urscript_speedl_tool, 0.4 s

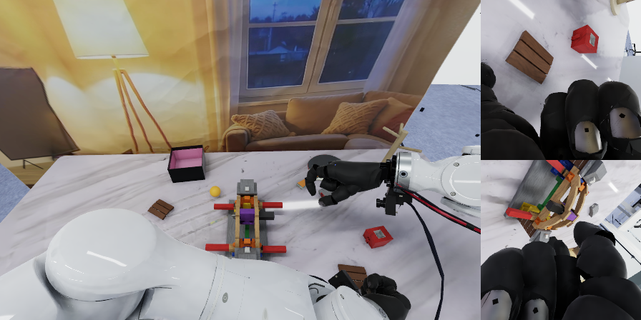R 166 384 278, -66 65 -37, 26 -26 -93, 20, tips -53 -115 189, -42 -143 198, -50 -116 104, -25 -109 113, -14 -106 107. L 276 543 138, 9 77 64, 99 0 -14, 79, tips -49 91 213, -35 186 218, -23 116 122, -2 109 119, 11 106 112. Camera 619, -1 69 72, 100 2 0

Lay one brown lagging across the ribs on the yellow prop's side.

speedl(in_tool([0.000, 0.000, 0.000, 0.00, 0.00, 0.00]), a=5) # right
rq_move(194) # right
set_thumb([0.000, 0.000, 0.000]) # right
set_index([0.000, 0.000, 0.000]) # right
set_middle([0.000, 0.000, 0.000]) # right
set_ring([0.000, 0.000, 0.000]) # right
set_little([0.000, 0.000, 0.000]) # right
speedl(in_tool([-0.002, 0.011, 0.029, -0.02, 0.01, 0.01]), a=5) # left
rq_move(35) # left
set_thumb([0.000, 0.000, 0.000]) # left
set_index([0.000, 0.000, 0.000]) # left
set_middle([0.000, 0.000, 0.000]) # left
set_ring([0.000, 0.000, 0.000]) # left
set_little([0.000, 0.000, 0.000]) # left
